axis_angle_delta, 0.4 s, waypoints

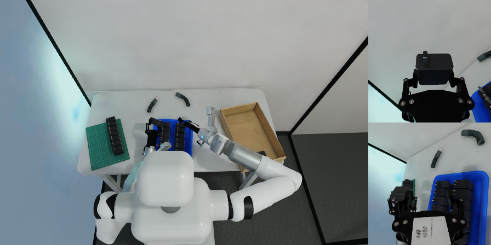R 462 -47 229, 72 59 -37, 20 -68 -70, 70. L 469 120 196, 93 -13 35, 19 -65 -74, 56. Camera -164 -40 1218, 53 0 -85, 0 -100 0

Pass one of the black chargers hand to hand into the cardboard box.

right position: 0.0 1.2 0.9; rotation: 0.98 -0.20 0.10 5.2
left position: 2.8 -4.4 3.4; rotation: 0.80 -0.46 -0.39 12.0; gripper: 4.2
